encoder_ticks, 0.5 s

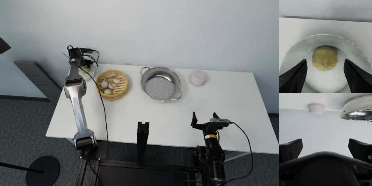R joints -1 2 -1 1 17 -4, 186 -297 187, 97 1 -25, -3 100 -4, 99. L joints 16 143 -129 -3 61 15, 552 472 68, 33 10 -94, 8 -99 -8, 59. Camera -188 26 981, 52 3 -86, 8 -100 1
2036,2075,2040,2065,2237,2005,99,2234,3675,582,2013,2737,2215,59

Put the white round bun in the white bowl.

2036,2075,2040,2065,2237,2005,99,2127,3415,907,2081,2709,1731,58
